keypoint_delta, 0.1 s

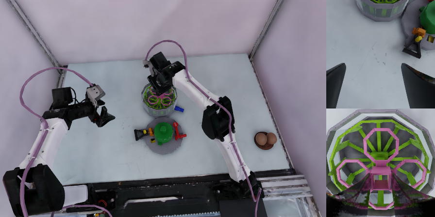R -27 816 556, -32 87 37, 79 3 62, 27. L -250 746 418, 69 50 53, 61 1 -79, 83. Camera 923, -1 87 49, 100 1 0

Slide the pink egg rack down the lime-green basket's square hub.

R496490497508498512489496498 L500500500503500496497500504
